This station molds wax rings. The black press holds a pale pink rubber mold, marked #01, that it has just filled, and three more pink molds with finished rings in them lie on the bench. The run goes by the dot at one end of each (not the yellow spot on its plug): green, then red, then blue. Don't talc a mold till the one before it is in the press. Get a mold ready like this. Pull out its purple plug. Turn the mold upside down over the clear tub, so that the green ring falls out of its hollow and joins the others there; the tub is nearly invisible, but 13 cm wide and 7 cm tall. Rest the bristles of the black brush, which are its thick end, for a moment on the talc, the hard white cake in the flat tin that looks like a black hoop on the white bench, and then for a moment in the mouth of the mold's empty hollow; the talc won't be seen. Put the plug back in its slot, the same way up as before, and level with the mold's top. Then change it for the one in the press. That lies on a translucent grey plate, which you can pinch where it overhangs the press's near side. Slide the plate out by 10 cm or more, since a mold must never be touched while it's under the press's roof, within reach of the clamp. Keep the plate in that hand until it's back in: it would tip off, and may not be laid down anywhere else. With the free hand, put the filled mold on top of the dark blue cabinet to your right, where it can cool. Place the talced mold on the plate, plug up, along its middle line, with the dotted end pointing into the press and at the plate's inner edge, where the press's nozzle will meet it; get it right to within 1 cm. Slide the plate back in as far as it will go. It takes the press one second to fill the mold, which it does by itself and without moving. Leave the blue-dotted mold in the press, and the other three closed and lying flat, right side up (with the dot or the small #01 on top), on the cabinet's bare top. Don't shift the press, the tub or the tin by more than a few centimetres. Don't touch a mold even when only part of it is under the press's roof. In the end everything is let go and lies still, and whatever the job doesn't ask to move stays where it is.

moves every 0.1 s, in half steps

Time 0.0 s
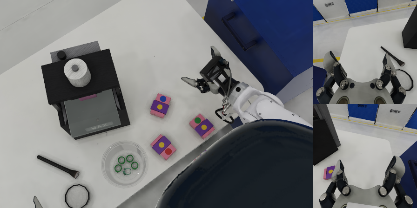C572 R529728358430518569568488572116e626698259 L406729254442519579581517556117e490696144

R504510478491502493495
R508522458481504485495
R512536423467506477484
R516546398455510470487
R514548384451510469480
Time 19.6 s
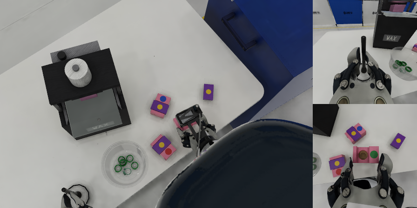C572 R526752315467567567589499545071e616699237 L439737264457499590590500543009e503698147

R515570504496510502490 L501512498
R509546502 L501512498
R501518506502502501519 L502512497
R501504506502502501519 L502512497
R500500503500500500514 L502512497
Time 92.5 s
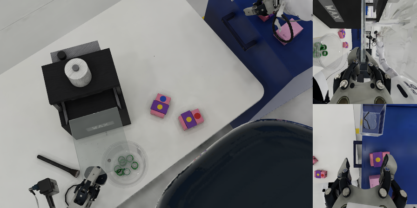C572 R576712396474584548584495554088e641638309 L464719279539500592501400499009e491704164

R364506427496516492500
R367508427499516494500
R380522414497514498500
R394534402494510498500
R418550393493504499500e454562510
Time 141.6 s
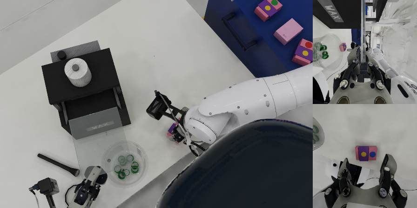C572 R520750313479597515557500582088e605667321 L464719279539499592501400499009e489704163

hold
hold
R500514500
R500528500
R500538497498500499500
R500540497
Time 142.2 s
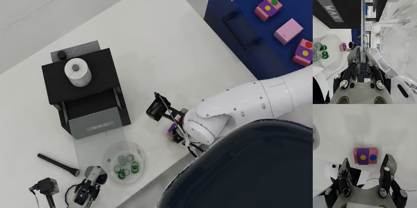C572 R519756313479597515558500582088e604669320 L464719279539499592501400499009e489704163

R501538496
R502536497500502497500
R502520497500502497467
R501506498498500499467e505512491
R500500500500498500478e506510492
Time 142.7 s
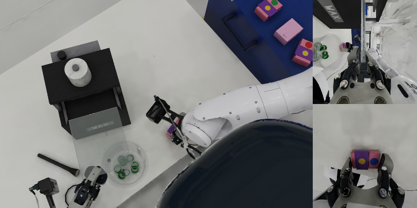C572 R519761313480597515558500581074e603672319 L464719279539499592501400499009e489704163

R500500497500500500482
R500500497500500500482
R500500497499500502482
hold
hold
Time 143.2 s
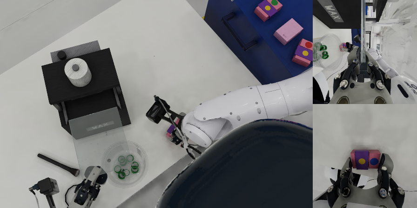C572 R519761313479597515559500581074e604673318 L464719279539499592501400499009e489704163

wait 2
R501476498
R500452500
R480412500500490503490
R467386497501484506490
R445374495503474510490
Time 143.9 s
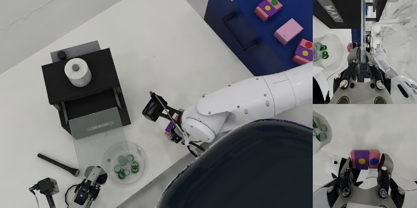C572 R517746311478597512554502584074e604667322 L464719279539499592501400499009e489704163

R435376492501468511490e482472516
R428376492502466514490e475478513
R426378488501464516490
R417386489501462511490
R408396491504460508490
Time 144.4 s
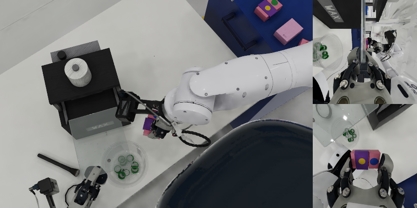C572 R498714307467594501518506598074e593658326 L464719279539499592501400499009e489704163

R387422496506456502490
R374446498505454496490
R366472500506456492490
R365490504509456489490e349444466
R399524503507468491490e384456463
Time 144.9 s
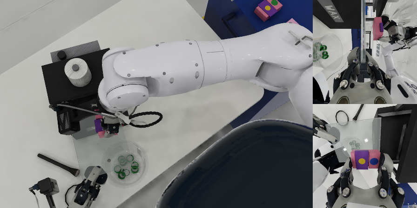C572 R469706306473596491479503598074e563651324 L464719279539499592501400499009e489704163

R431546510509482495490
R472552506504492495490
R490540500
R498520503500500500516
R500506500500500500516e496484502
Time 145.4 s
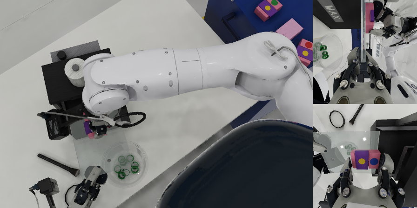C572 R461715307476597492471501596081e553650319 L464719279539499592501400499009e489704163

R500500500503500500512e498482503
R499498507
hold
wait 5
R504476498
R507452498499500502500
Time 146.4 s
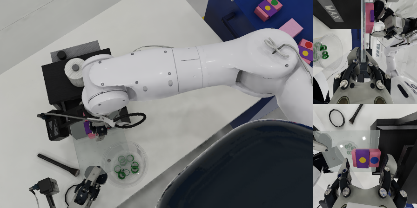C572 R461714307477597494471499596088e553648319 L464719279539499592501400499009e489704163

R539440480495502514500
R577442463492504524500
R610478459492502524500 L496496515
R625508460491502521500e653518531 L491492531
R628540486496500505500 L483492551
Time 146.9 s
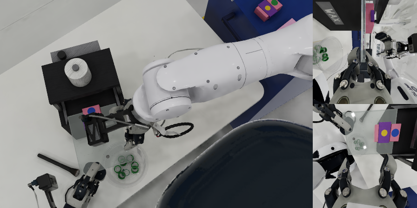C572 R484706299460591489474500596088e582648329 L462718283539500592502400499009e488704166

R623554512503500490500 L482494562
R590548522504502485500 L480494568
R562538521504500485500 L482494569
R529518512503500492500 L480492568
R510506503 L480492568
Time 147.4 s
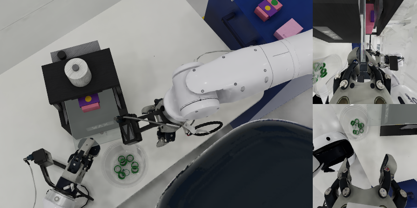C572 R501715303469595492474499597088e595649329 L457718299539500592501400500009e481704180

L484496553
L489498540
L493500528
L496500522
L499498512
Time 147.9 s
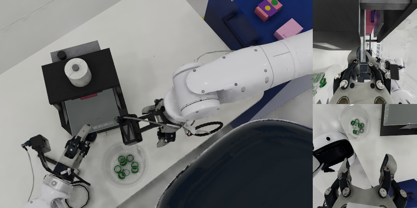C572 R501715303469595492474499597088e595649329 L455719307539500592501400499009e478703188

L499498504
L499498504
L499498504
L499496504
L499496504
L499498504
L499498504
L499496504
L499496504
L499498504
L499498504
L499496504
L499496504500498500527
L499496504500498500527
L502498501500500500520
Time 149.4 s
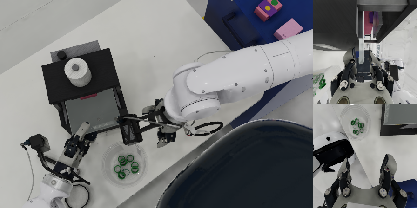C572 R501715303469595492474499597088e595649329 L455718307538499592502400499032e478703188

hold
L505502481
L510502462
L493500434
L480494416
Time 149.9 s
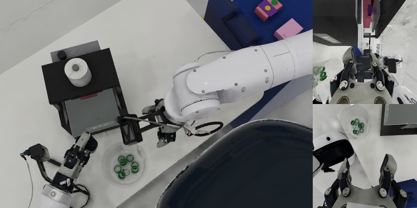C572 R501715303469595492474499597088e595649329 L456717300539499592501400498034e479704182

L467492431
L466494456
L479496481
L492500494
hold
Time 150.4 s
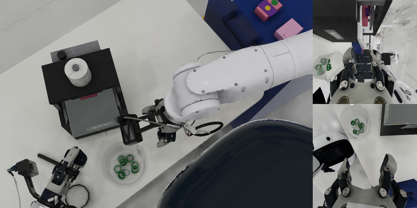C572 R501715303469595492474499597088e595649329 L450716290539500592502400499034e478703176

hold
hold
hold
hold
hold
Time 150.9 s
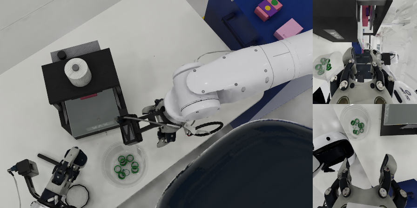C572 R501715303469595492474499597088e595649329 L450716290539500592502400499034e478703176

hold
hold
hold
hold
hold
